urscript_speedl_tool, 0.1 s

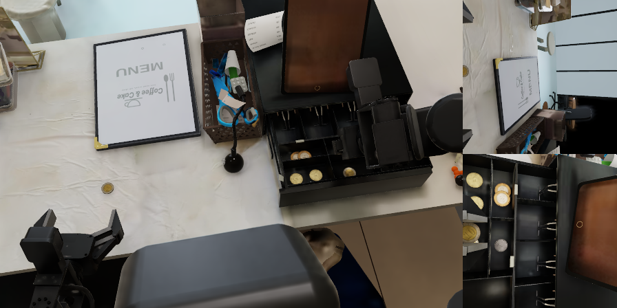R 204 760 435, -7 91 41, 99 0 17, 25. L -280 756 311, 1 27 96, 100 0 -1, 107. Camera 891, -2 88 48, 100 2 0

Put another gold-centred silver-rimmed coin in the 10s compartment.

speedl(in_tool([-0.045, 0.062, 0.056, 0.06, -0.02, -0.02]), a=5) # right
rq_move(255) # right
speedl(in_tool([0.000, 0.000, 0.000, 0.00, 0.00, 0.00]), a=5) # left
rq_move(0) # left
